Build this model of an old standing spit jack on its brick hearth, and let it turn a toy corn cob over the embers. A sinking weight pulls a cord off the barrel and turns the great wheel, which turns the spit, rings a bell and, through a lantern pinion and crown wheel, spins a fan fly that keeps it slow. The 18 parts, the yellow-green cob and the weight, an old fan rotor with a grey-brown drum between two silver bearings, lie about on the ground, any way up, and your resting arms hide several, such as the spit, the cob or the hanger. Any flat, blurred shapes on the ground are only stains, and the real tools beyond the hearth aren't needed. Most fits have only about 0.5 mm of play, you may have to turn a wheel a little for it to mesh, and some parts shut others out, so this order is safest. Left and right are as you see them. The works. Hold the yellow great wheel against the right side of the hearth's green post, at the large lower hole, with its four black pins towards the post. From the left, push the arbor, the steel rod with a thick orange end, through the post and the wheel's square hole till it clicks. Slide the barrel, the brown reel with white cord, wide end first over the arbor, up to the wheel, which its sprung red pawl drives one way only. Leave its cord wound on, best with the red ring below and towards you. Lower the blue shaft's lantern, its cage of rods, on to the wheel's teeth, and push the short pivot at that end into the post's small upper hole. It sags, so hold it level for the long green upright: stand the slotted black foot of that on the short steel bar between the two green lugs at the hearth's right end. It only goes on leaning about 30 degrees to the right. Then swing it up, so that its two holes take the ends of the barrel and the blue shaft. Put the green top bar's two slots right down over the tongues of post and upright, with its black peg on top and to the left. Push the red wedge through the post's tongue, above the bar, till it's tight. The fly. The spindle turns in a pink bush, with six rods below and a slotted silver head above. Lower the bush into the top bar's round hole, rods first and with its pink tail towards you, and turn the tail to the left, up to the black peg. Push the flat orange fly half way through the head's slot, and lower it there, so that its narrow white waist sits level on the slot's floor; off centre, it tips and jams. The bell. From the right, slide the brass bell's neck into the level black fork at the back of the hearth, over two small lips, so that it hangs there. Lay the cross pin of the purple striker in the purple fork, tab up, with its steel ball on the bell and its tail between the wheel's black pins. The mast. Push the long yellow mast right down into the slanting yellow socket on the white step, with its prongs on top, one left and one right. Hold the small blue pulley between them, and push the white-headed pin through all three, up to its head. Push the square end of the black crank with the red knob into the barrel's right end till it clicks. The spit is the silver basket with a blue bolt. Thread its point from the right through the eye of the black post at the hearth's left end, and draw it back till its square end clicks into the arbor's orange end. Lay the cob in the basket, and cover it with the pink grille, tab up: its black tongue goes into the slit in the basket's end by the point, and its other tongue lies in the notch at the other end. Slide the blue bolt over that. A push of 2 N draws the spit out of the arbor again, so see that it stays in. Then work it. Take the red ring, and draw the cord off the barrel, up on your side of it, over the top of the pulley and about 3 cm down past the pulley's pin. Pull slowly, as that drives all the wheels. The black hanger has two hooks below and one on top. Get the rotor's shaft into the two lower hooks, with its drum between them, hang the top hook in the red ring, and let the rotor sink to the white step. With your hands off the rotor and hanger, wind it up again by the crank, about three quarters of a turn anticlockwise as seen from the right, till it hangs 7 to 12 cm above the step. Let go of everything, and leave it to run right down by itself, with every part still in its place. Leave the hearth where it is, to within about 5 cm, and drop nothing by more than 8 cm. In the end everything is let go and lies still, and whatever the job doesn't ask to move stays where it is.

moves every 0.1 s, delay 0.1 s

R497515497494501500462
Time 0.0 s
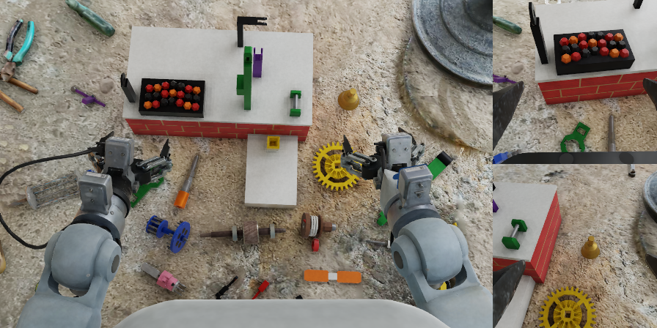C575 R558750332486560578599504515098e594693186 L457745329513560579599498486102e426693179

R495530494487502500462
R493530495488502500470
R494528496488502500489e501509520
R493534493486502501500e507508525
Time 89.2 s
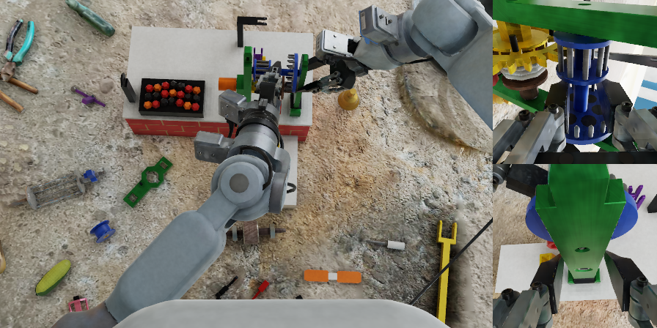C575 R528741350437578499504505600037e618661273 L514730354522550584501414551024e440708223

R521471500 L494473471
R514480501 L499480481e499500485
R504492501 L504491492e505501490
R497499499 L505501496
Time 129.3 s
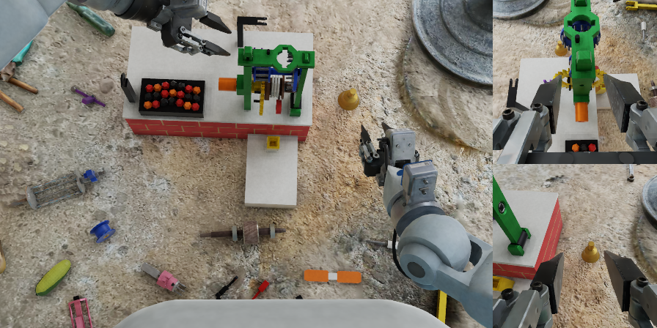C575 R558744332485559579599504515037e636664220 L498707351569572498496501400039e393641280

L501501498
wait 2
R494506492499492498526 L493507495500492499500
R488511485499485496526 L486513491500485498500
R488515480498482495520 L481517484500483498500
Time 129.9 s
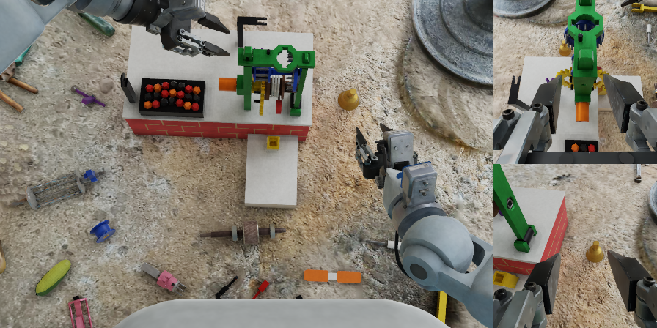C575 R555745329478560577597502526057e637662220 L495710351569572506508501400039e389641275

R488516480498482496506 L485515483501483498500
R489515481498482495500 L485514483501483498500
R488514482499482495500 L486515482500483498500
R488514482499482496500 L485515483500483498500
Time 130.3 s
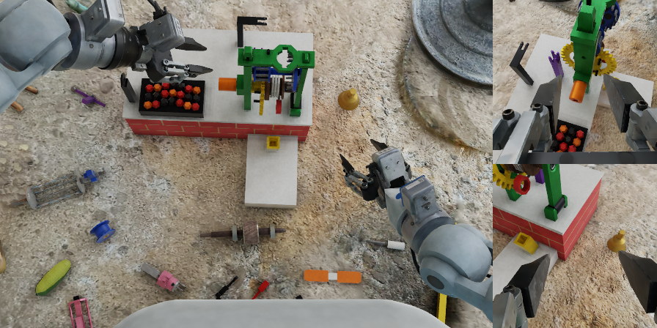C575 R549751321462563568586497551063e640656221 L488715347567570526534503406039e379643260

R489515482498482496500 L485515483500483498500
R489514482498482495500 L485516483501483498500
R489514483499482495500 L485516483501483497500
R488514482499482495500 L485516483500483497500
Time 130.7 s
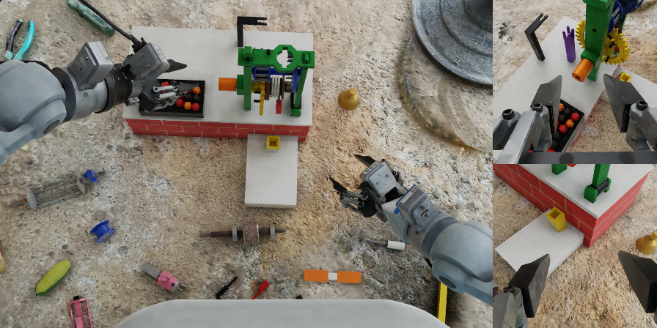C575 R544756312450567555569493572063e641654223 L480721343560567544557503418039e374643248

R489514483499483495500 L484516484500483498500
R488513483498482496500 L485515484500483498500
R488514483498482496500 L485516483500483497500
R489514484499483495500 L485517483500483497500e497506483
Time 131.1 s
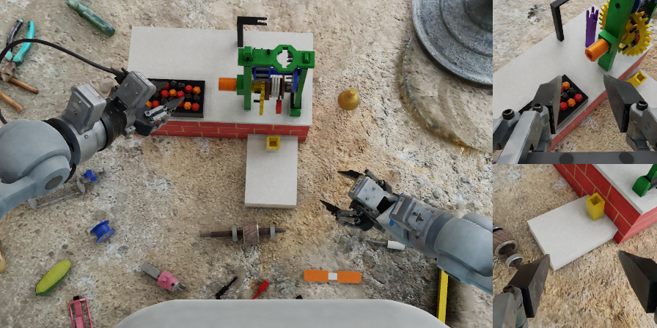C575 R539762304441571539547491588063e640655226 L473727340548564560577503436039e371643239

R487514483499482496500 L484518483500483498500e499509485
R486513482499482496500 L484517484500482498500
R488513484499482496500e494513507 L483516485500482498500
R487513483499482496500e493515508 L485517484500483497500
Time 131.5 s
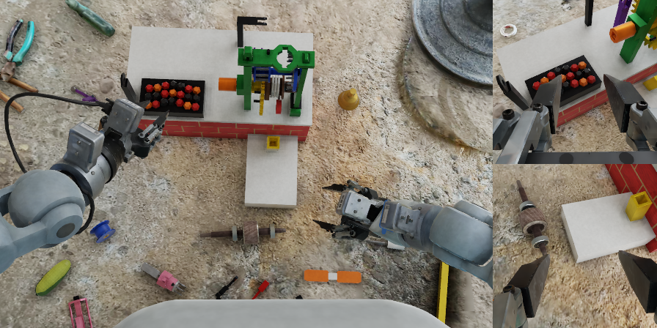C575 R534767295438575521522490597063e638658229 L465733335532562572591502458039e371647235

R488513485499483496500 L485518484500483497500
R486512485499482496500 L484518484500482498500
R486513484499482496500 L484517484500482498500
R486512484499482496500 L492511489500490498500
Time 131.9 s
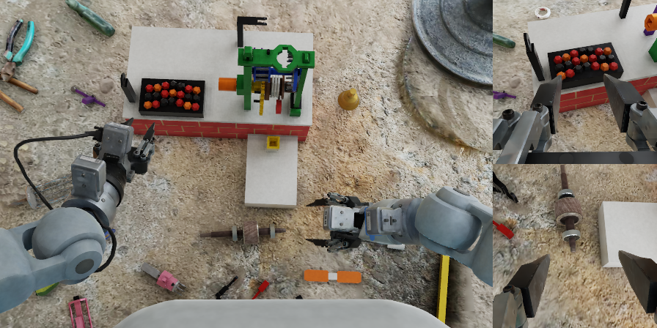C575 R529773288439579504496491599063e635664234 L457738331514560579599499483039e373651234

R487513483499482496500 L499506495
R486512483499482496500
R486513483498482496500
R486513483499482496500
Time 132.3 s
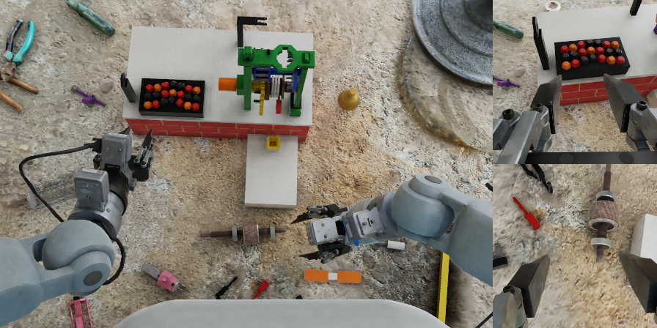C575 R524779279446583486466494594063e629670242 L457740329513560579599498485039e374653233

R487513484499482496500
R487513482498481496500
R486513483499481496500
R488512485499483496500
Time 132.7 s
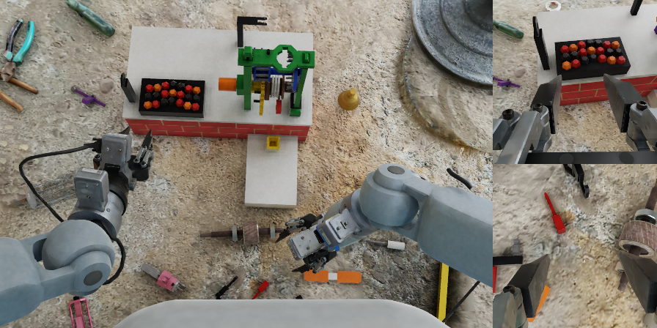C575 R520783272456586473445498583063e622675249 L457740329513560579599498485039e374654233

R490510486499486497500
R492508490500489498500
R496505494500494498500
R497504495499495498500
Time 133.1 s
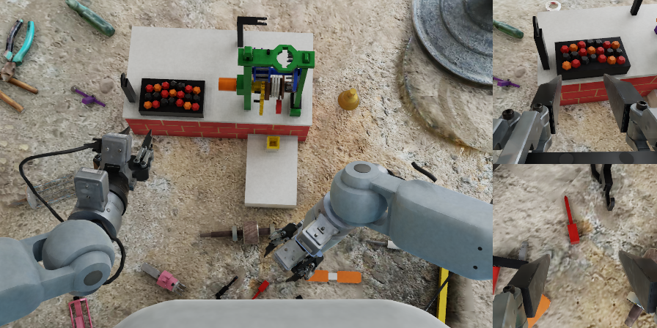C575 R517786267463587466433501574063e616679254 L457740329513560579599498485039e374654233

R497505495499494498500
R495504495500493499500
R497504495500494499500
R497504495500495499500
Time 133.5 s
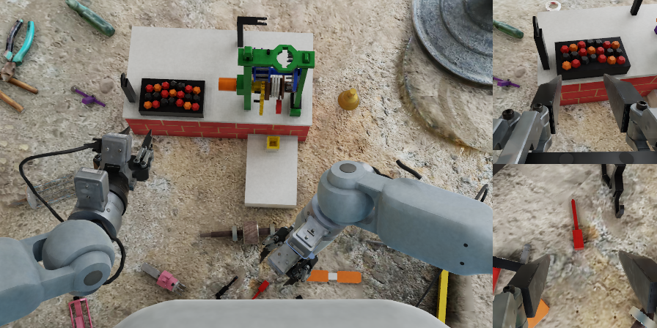C575 R515788265468587463427502568063e613681257 L457740329513560579599498485039e374654233

R497504495500495499500
R497503496499495499500
R499502498
Re498503498
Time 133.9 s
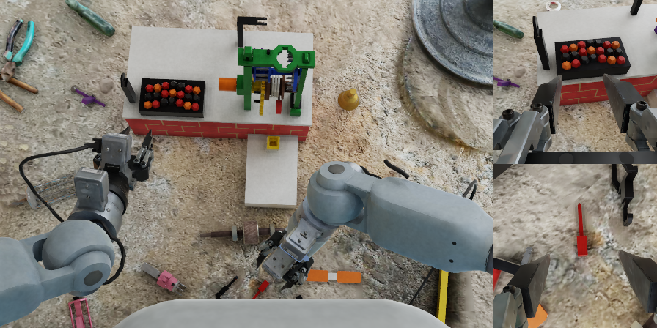C575 R515789264471587460423504564063e611682258 L457740329513560579599498485039e374654233

hold
hold
hold
hold
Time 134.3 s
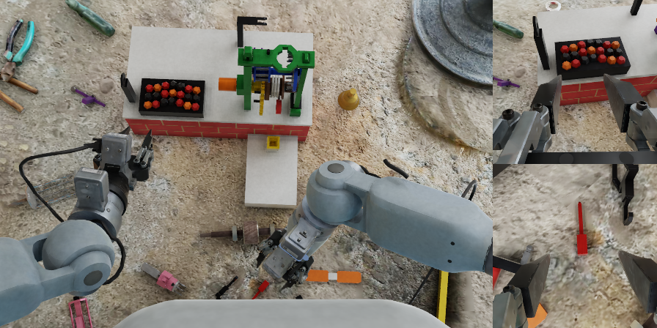C575 R515789264471587460423504564063e610683258 L457740329513560579599498485039e374654233

R499512500495500505465
R499521500490500509465
R504524502491502506473
R502520500495502502491
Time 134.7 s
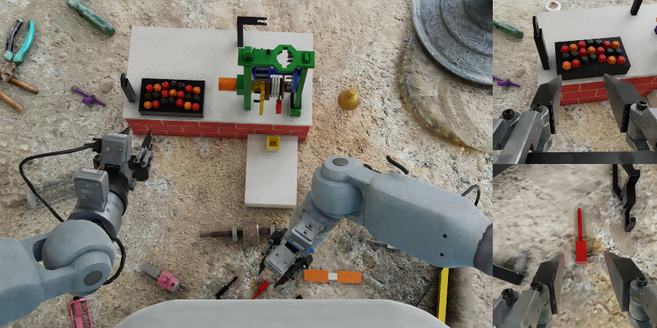C575 R514795263464580452422503563030e607685258 L457740329513560579599498485039e374654233

R497515497
R495512495498500502500
R498508495
R499507496
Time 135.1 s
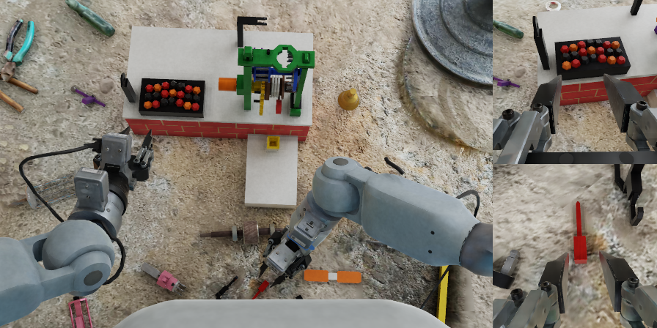C575 R513799262463578450423504563029e603688258 L457740329513560579599498485039e374654233

R497506496
R496507495
R497507495
R497506495
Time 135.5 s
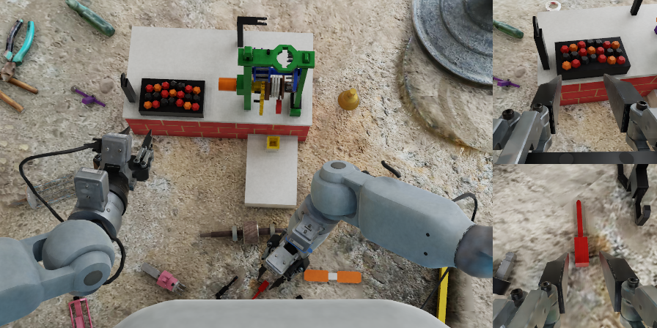C575 R512802260463578450423504563029e602689258 L457740329513560579599498485039e374654233

R498504496
R499502498
hold
R500501499500500500471
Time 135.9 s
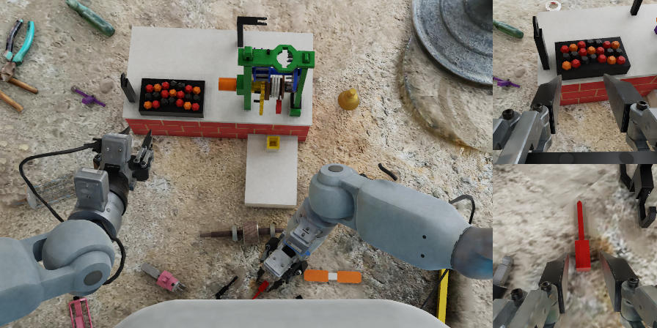C575 R511803260463578449423504563024e601689258 L457740329513560579599498485039e374654233

R500501499500500500471
R500500499500500500481
R500500499500500500489
R500500499500500500489
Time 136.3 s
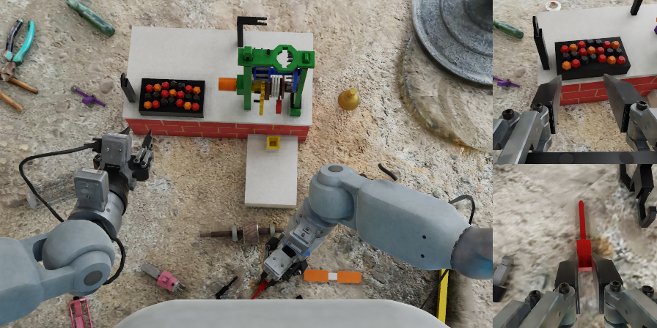C575 R511802259463578449423504564012e604688257 L457740329513560579599498485039e374654233

R500500499500500500489
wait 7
R500477503500502500490
R499453506500504500490
R495444519501510501490
R492446529502516502490
R495452532501519501490
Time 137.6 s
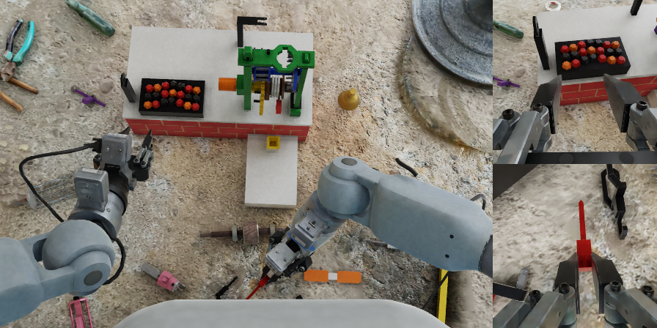C575 R511785265456578455433505574012e612683255 L457740329513560579599498485039e374654233

R494454531501519501490
R493456530501519502490
R494456529501519502490
R496458529501520501490
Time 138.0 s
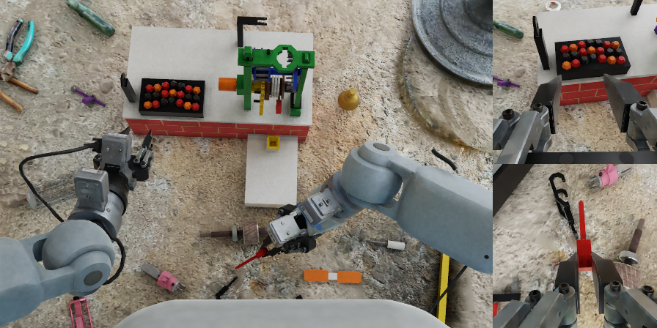C575 R509768277445578470457505590012e621677251 L457740329513560579599498485039e374654233

R495459528501520501490
R495461526500519501490
R495462525500519501490
R495465525501519501490e506499484
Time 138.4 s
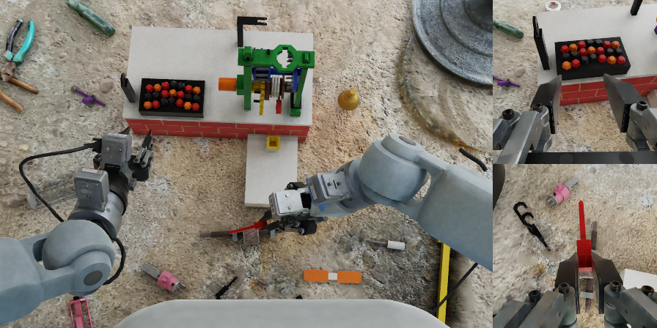C575 R507752289439578489488505599012e626673245 L457740329513560579599498485039e374654233

R495467523501519501490e504501483
R495467521501519501490
R496468521501519501490
R495469521501519502490
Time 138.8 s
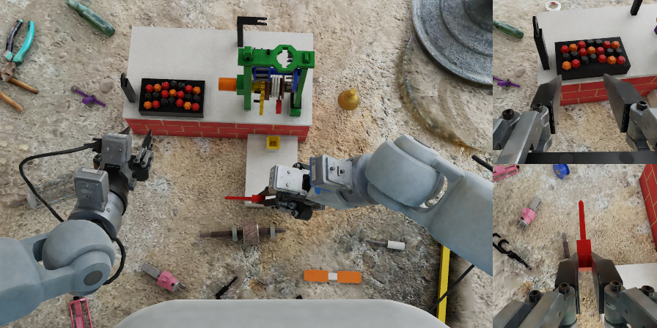C575 R506742297438578505513504599012e629670243 L457740329513560579599498485039e374654233

R495471520501519501490
R497473519501519500490e520448545
R501477519501519498490e512455541
R499478516501517499490
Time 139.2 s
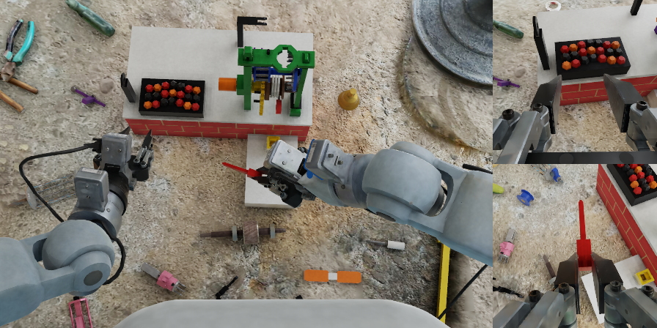C575 R505731306443578525545505589012e631661251 L457740329513560579599498485039e374654233

R496479515501517500490
R495480515501518500490
R493481514501518501490
R493481513501519501490
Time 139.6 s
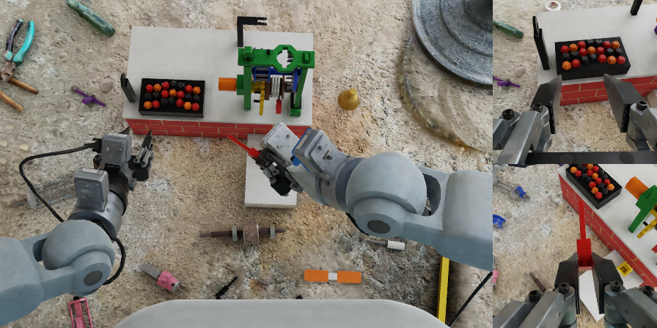C575 R504725313453578540568503573012e628661259 L457740329513560579599498485039e374654233

R494482513501519501490e481515520
R493484511500519502490e479510525
R495486512501518501490
R494489510501518501490
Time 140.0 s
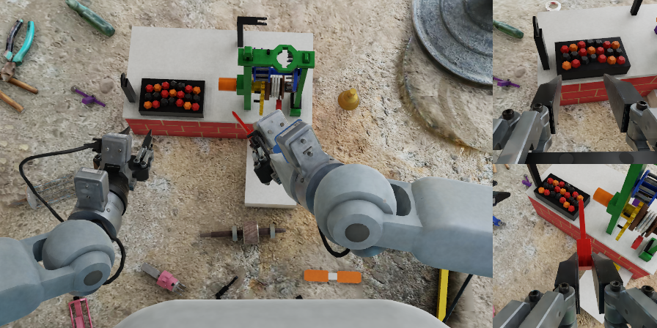C575 R503719318466578553586503551012e618668266 L457740329513560579599498485039e374654233

R494491509500519501490e468516525
R494495508499520501490e465513527
R495495510501519500490
R495497508500519501490
